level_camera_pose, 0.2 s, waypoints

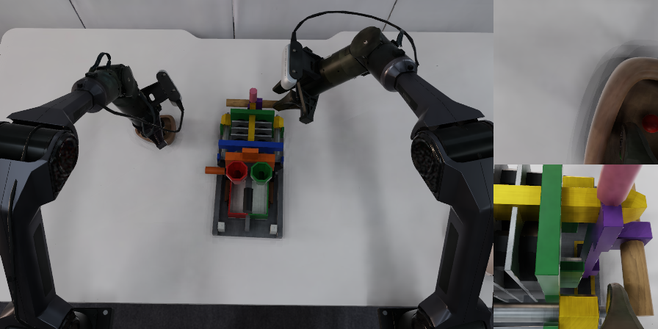R 70 724 454, -67 74 3, 5 0 100, 34. L -209 831 435, 15 98 9, 52 -1 -85, 22. Camera 858, 0 92 38, 100 0 0
R517681363433574503505500600034 L448708359515598509552499415022

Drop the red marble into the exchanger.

L449709359516598509550500413021
